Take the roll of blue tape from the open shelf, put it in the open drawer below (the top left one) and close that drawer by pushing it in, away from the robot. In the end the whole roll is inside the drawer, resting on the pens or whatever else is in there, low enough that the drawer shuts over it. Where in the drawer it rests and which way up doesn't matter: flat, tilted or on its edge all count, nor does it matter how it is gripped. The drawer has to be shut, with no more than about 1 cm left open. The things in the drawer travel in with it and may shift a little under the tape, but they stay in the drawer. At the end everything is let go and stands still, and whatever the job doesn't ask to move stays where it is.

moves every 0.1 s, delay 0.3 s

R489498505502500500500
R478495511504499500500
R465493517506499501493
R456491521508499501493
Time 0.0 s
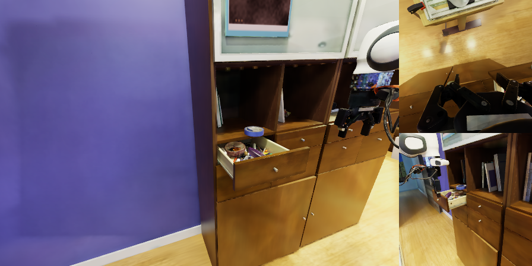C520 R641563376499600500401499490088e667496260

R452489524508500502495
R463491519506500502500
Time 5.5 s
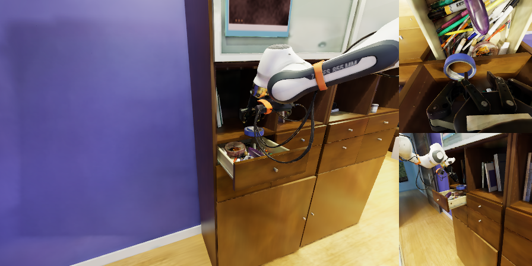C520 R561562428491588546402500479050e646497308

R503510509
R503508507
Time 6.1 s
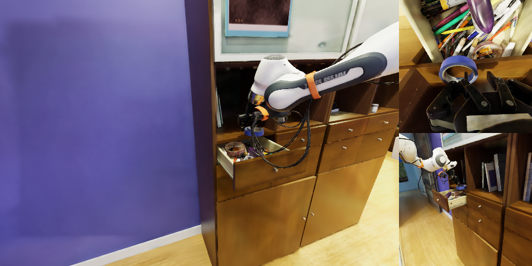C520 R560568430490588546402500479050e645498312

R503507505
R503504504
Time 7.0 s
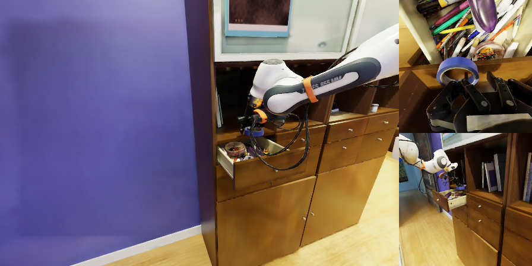C520 R560571432490588546402500479050e644499313

hold
hold
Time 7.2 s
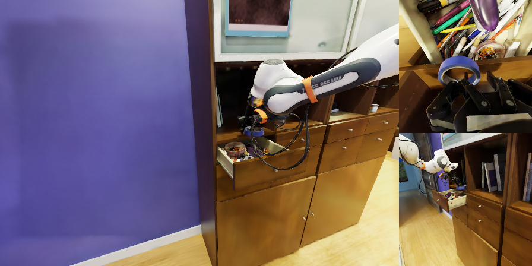C520 R561570432491588546402500480050e644499313

hold
R500500499500500500460
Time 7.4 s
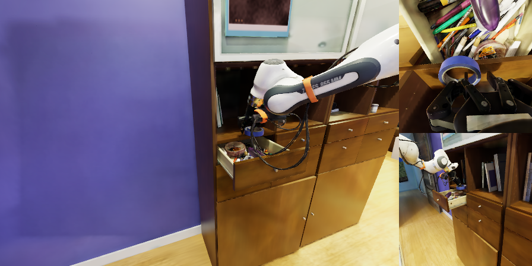C520 R561570433491588546402500480050e645499313

R500500499500500500460
R500500499500500500460
R500500499500500500463
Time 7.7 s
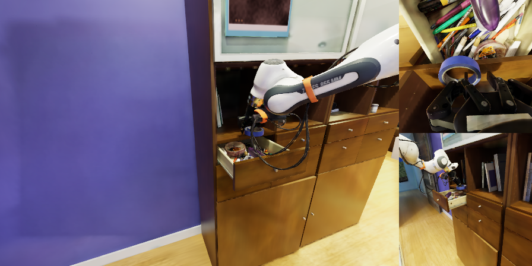C520 R561570432491588546402500480048e645499313

R500500499500500500474
R501500499500500500484
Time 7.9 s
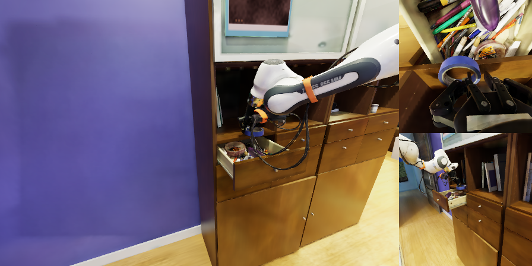C520 R561570432491588546402500480027e644499313

R501500499500500500488
R501500499500500500488
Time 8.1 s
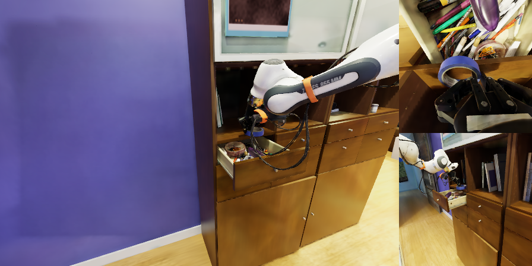C520 R561570432491588546402500480013e644499313

R501500499500500500488
hold
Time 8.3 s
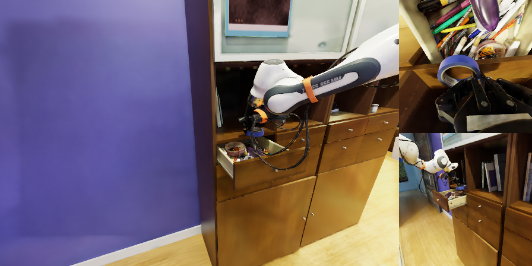C520 R561570432491588546402500480013e644499313

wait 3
R503491494
R504482490500501500490
R513478479498508500490
R521478468496514500490
R528487459494519500490
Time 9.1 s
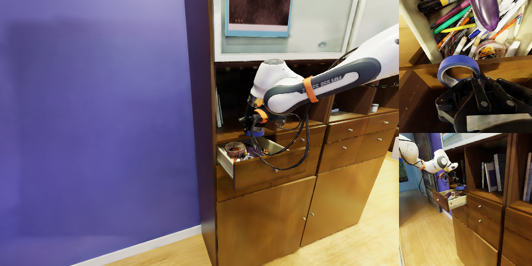C520 R561569432490588547402500480013e645499312

R531494455493522499490
R528513462494520499490
